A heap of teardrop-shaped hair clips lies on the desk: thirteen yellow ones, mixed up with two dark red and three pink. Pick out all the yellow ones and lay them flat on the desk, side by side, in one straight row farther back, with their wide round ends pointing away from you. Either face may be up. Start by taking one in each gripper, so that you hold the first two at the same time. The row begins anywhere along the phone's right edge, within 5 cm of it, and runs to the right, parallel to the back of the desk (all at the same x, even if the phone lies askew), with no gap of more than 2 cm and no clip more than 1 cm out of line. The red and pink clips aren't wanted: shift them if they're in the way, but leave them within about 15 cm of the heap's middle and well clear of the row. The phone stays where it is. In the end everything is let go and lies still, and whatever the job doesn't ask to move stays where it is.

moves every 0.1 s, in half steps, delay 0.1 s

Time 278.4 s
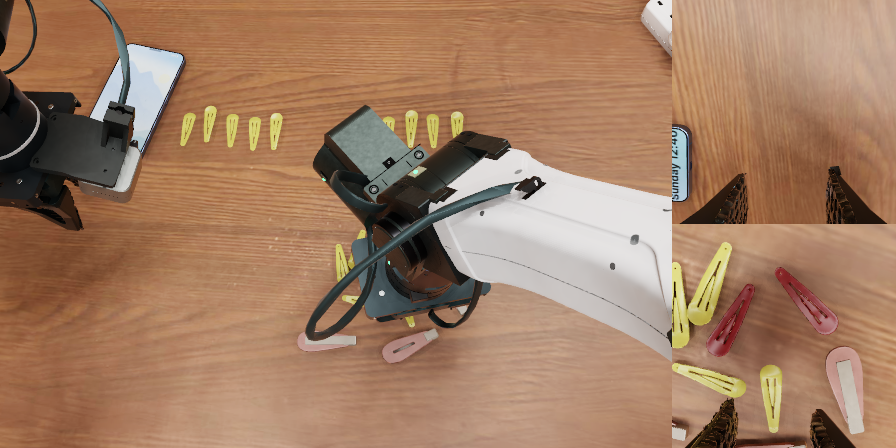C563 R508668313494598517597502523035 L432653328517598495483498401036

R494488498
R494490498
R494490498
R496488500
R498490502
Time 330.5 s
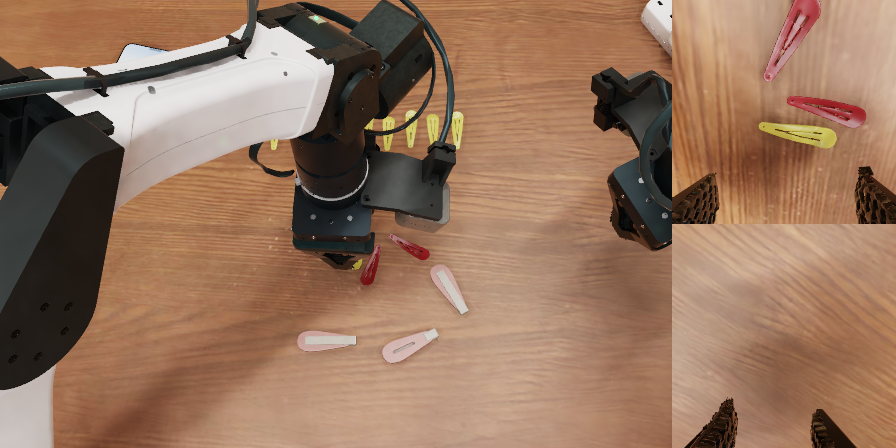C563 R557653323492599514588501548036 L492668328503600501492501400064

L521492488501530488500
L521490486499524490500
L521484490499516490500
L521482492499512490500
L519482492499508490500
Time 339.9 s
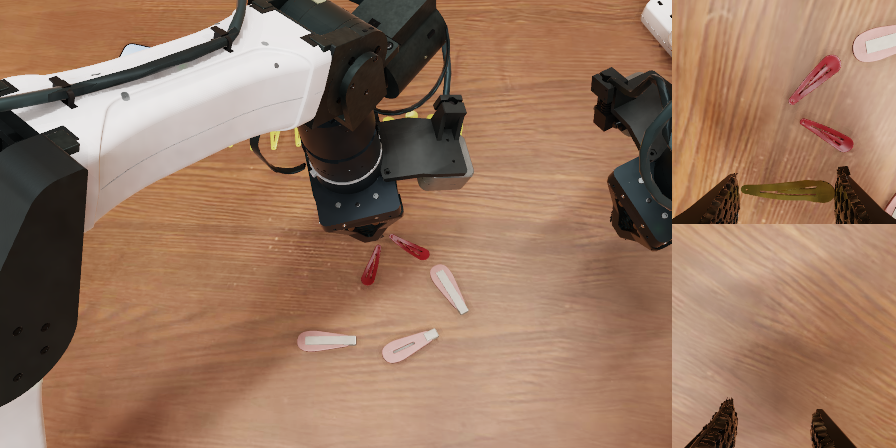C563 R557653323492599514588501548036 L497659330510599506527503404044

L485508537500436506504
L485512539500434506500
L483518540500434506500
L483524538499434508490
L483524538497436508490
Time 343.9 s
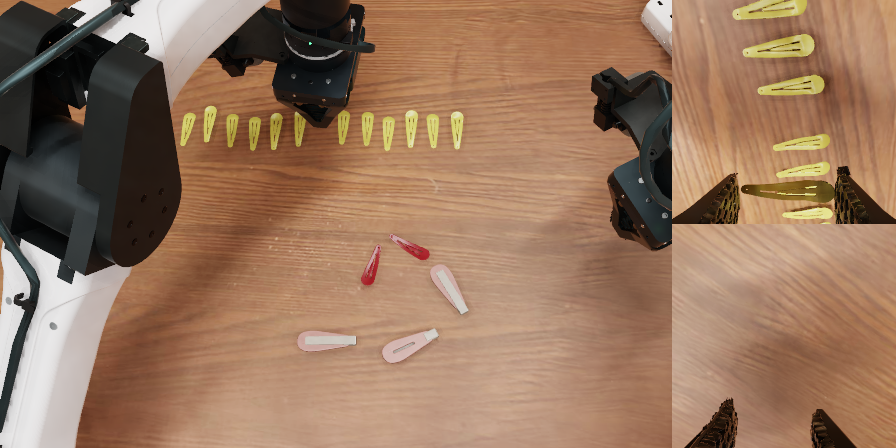C563 R557653323492599514588501548036 L488660362499600505515496599044

L479556508495478510490
L480554506495484510490
L482546505495490510504
L482544505495492510500
L482544505495494510500
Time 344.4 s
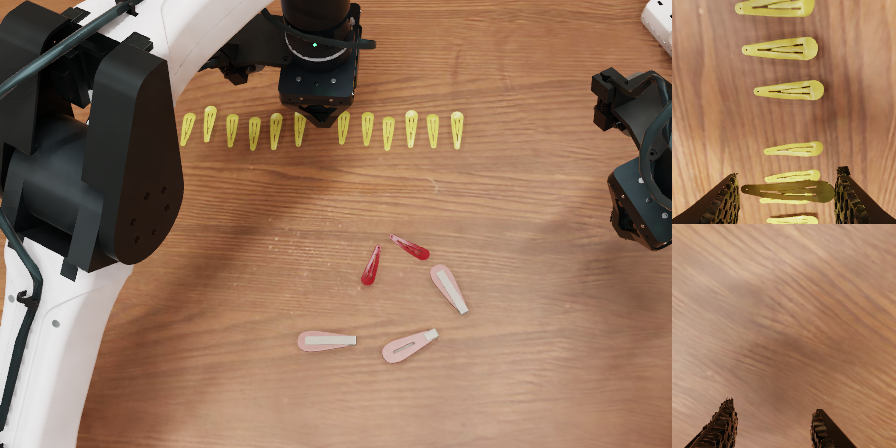C563 R557653323492599514588501548036 L488661363498600504507496600044

L483542507497496510500
L485532507499496508500
L489514507500498506500
L493504507
L498502504502500502490
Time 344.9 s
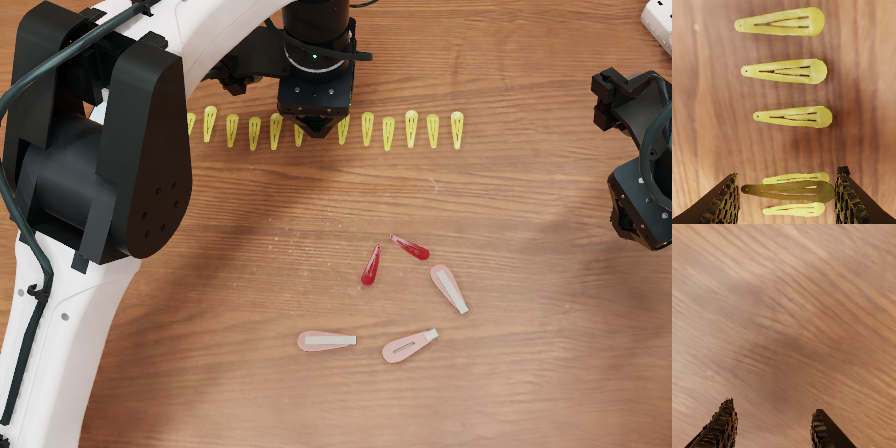C563 R557653323492599514588501548036 L486667363494600502505499600044

L500500502502500500504
hold
hold
L500500498498500500490
hold
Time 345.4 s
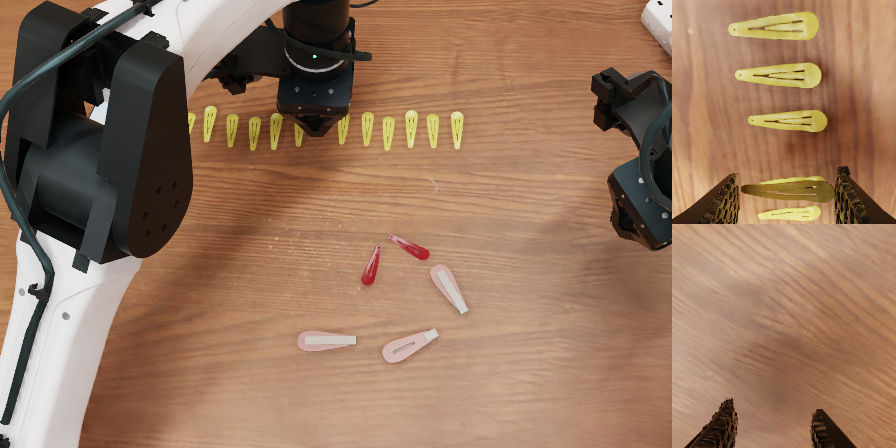C563 R557653323492599514588501548036 L486667363493600502505498600044

L502508500498494500504
L504516500498486500500
L502516500498488500500
L502518500498492500500
L504518500
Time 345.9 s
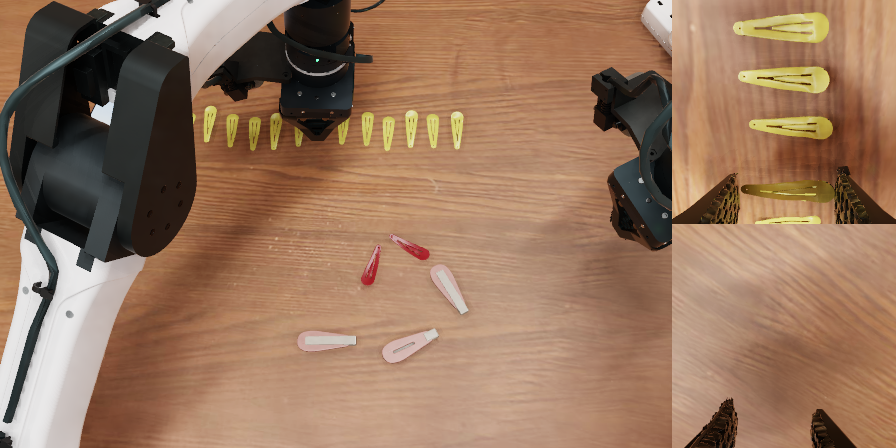C563 R557653323492599514588501548036 L485669363493600501500499600044

L504520500
L502522498496498502490
L500526494494500502504
L502526496494500502500
L502516498
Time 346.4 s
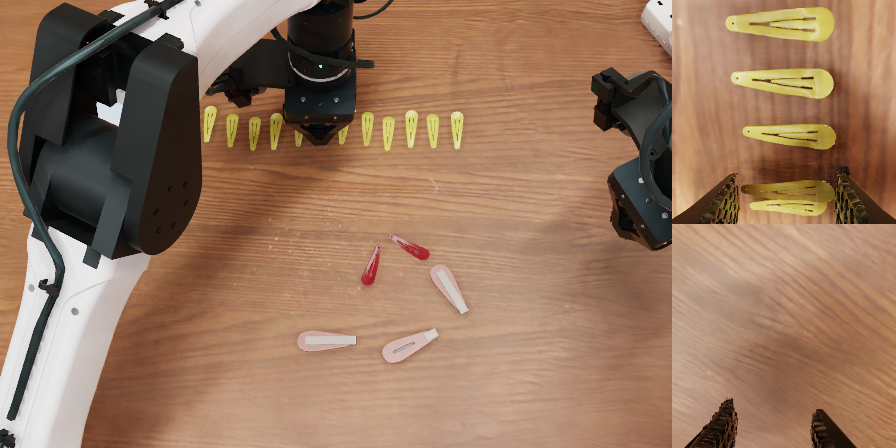C563 R557653323492599514588501548036 L486673363492600500499500600044

L502506500498500500490
hold
L504500502500500500504
hold
hold
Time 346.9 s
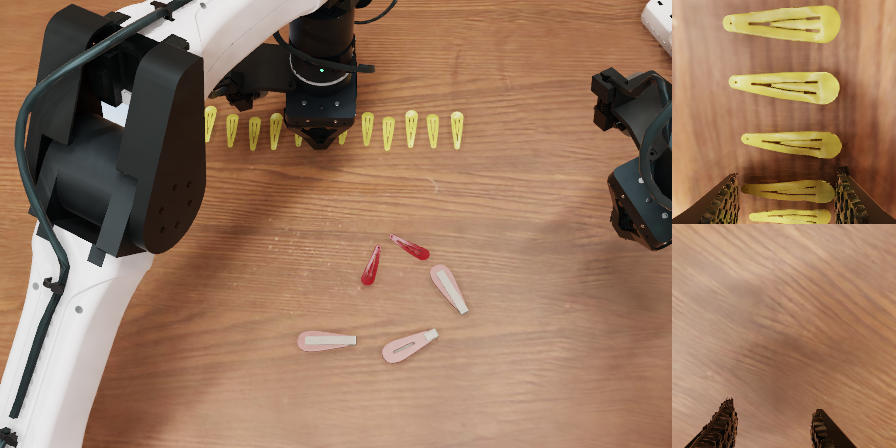C563 R557653323492599514588501548036 L486673364492600500499500600044

hold
hold
hold
hold
hold
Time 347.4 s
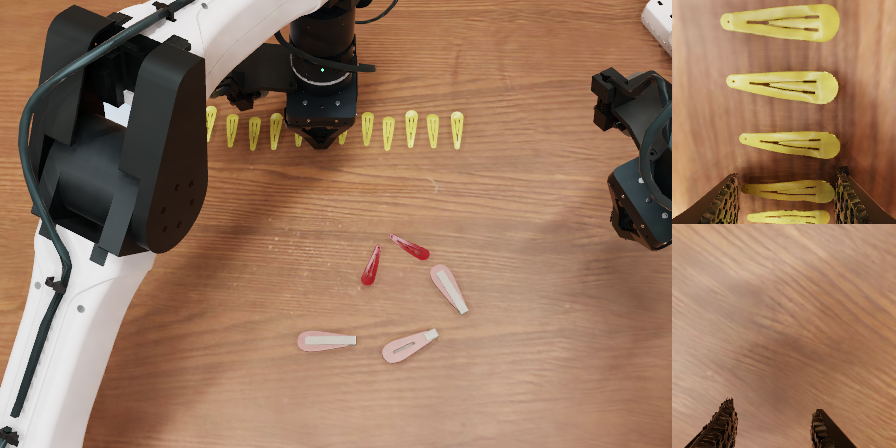C563 R557653323492599514588501548036 L486674364492600499499501600044

L502500498500500500514
L502500498500500500506
hold
hold
hold
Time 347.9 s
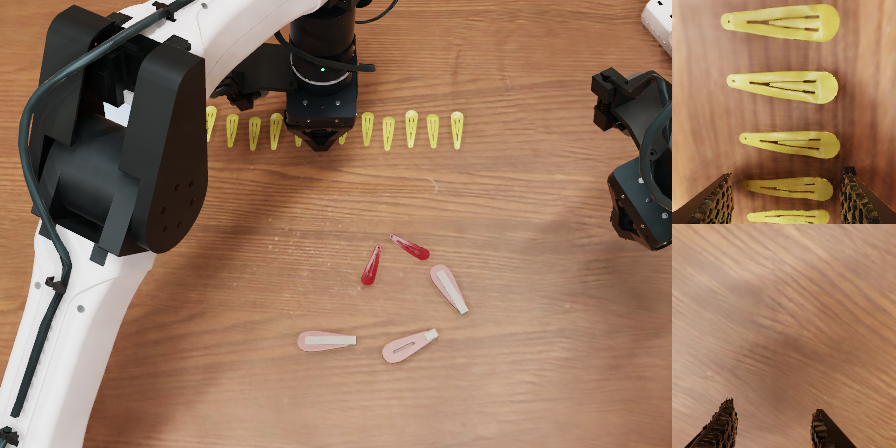C563 R557653323492599514588501548036 L486674364492600499498500600050

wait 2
L500480504504500498500
L503458510510500495500
L505438510511500493500
L505416510515500491500
L498414504515508493500
L492422497513514493500
L470442472508528497500
L450460456502542502500
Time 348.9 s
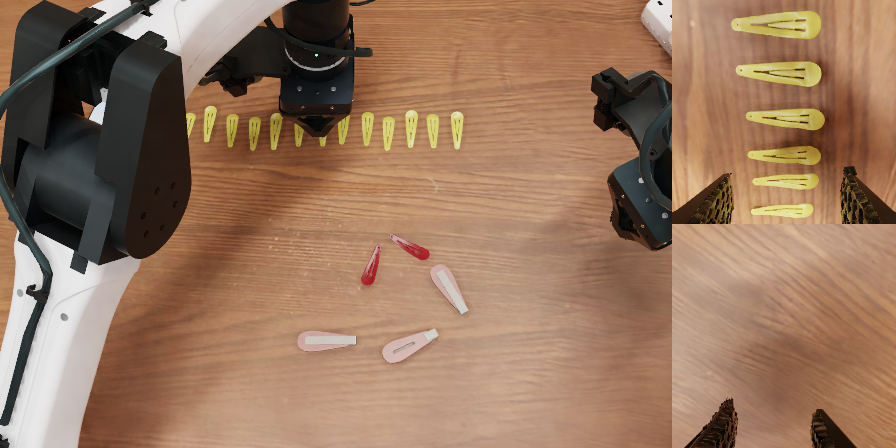C563 R557653323492599514588501548036 L485666363494600504503496600050

L435462447500546504487
L430458450504548504487
L440460459506542502494
L440460457506540502500
L438464453506540502500
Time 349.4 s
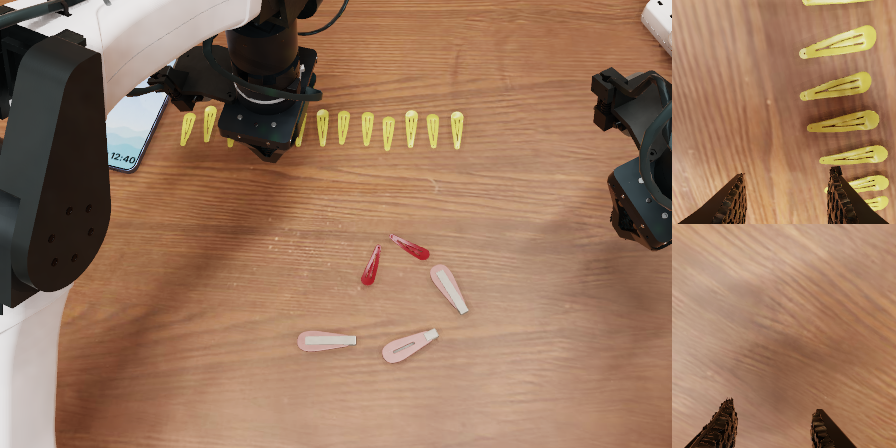C563 R557653323492599514588501548036 L474663352493600503527499596037

L434466449504538504500
L434464449506540503500
L431468447506540503500
L431470443506540503500
L429470444506540503500
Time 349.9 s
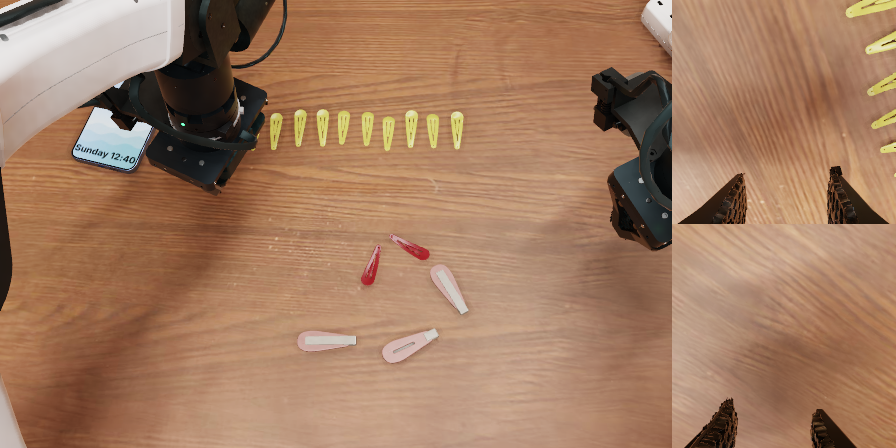C563 R557653323492599514588501548036 L461660340492600505546499589037

L431472443506542505500
L431474443506542505500
L433476443506544505500
L431478443504544506500
L440480449504542506500
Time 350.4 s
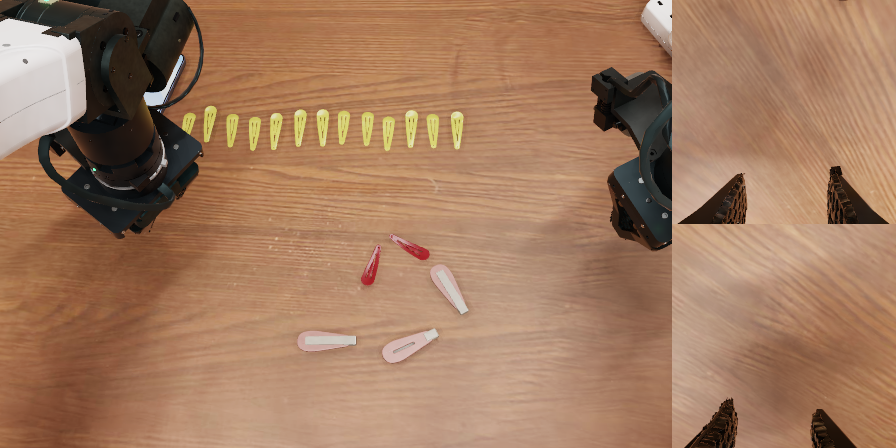C563 R557653323492599514588501548036 L447657328492599507564500577037

L444482452506542505500
L450486456506540503500
L457486461506538503500
L465490469504534504500
L474492472504530504500
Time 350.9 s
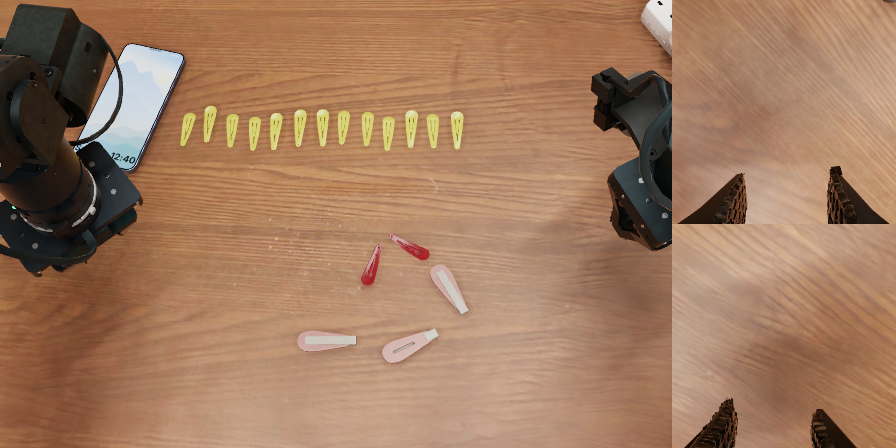C563 R557653323492599514588501548036 L438654320491599511578500563037

L478494476504526502500
L482494479504524502500
L484494481504522502500
L486496481504520500500
L486496481504520500500
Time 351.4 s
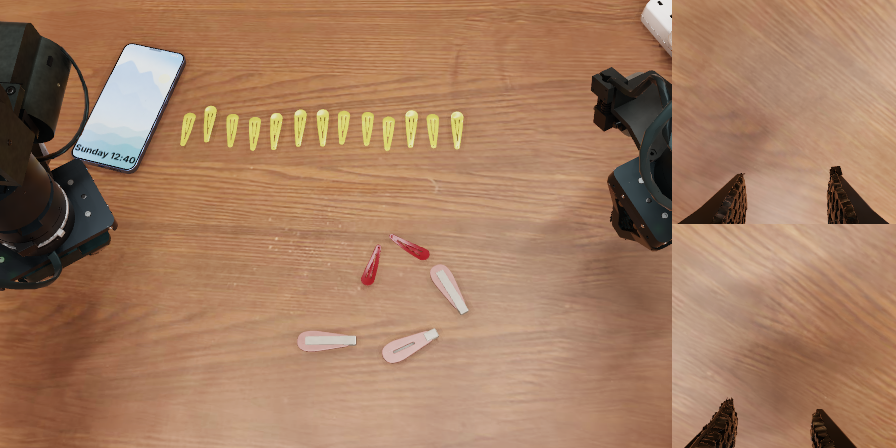C563 R557653323492599514588501548036 L434654317491599512585501553037

L486496481504518500500
L493498485504514500500
L499498488504510498500
L501498492502508498500
L502498494502506498500
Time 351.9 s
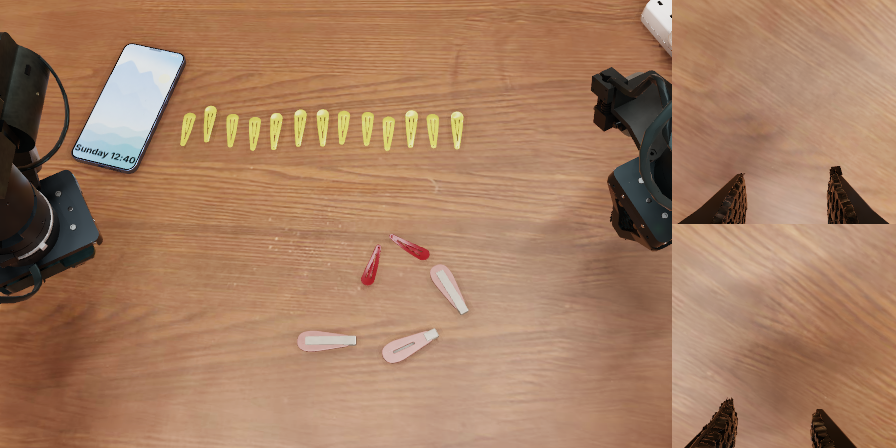C563 R557653323492599514588501548036 L432653315491599513588502547037

L502498494504504496500
L502498494
L503500494
L504500498
hold
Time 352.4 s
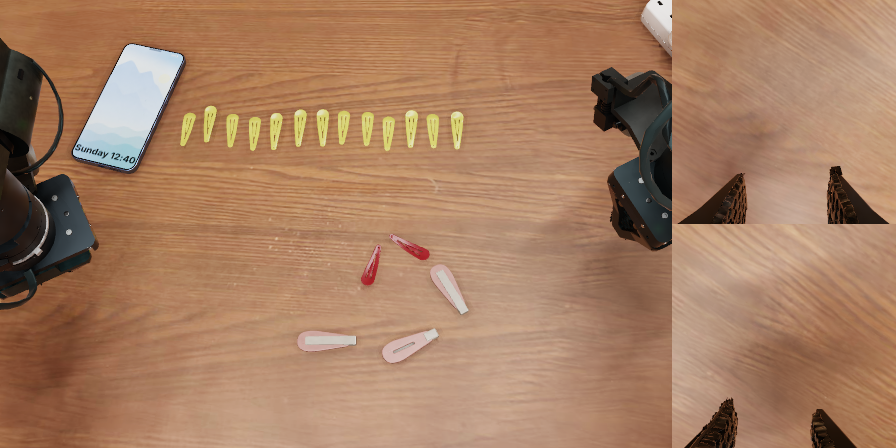C563 R557653323492599514588501548036 L432653314491599514589501546037

hold
hold
hold
hold
hold
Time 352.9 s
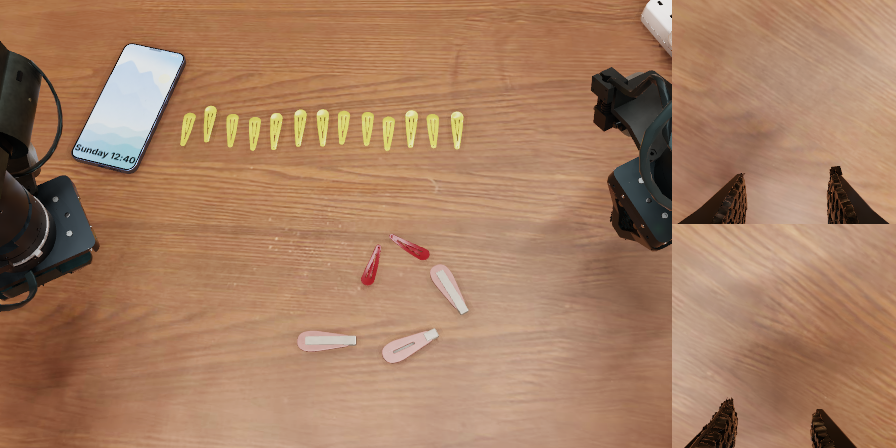C563 R557653323492599514588501548036 L432653314492599515589500546037

hold
hold
hold
hold
hold
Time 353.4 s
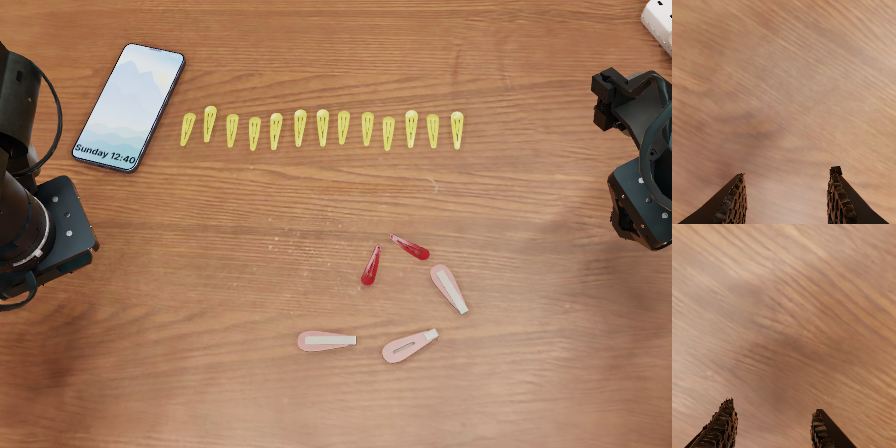C563 R557653323492599514588501548036 L432653314492599515589500546037

hold
hold
hold
hold
hold
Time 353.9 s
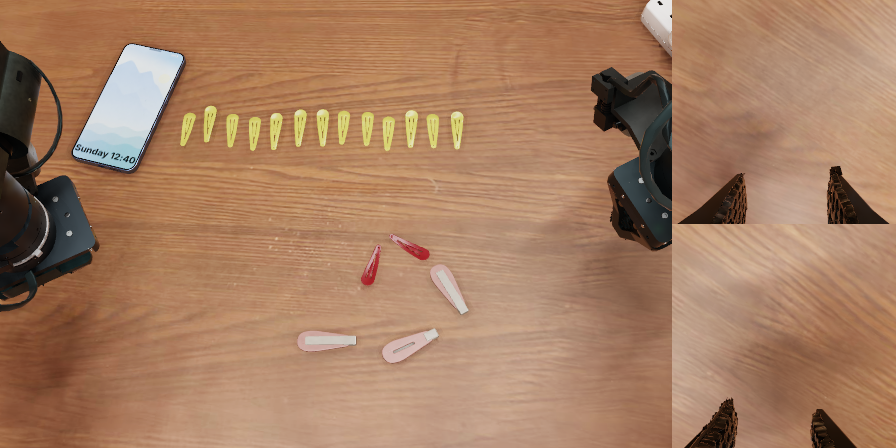C563 R557653323492599514588501548036 L432653314492599515589500546037

done
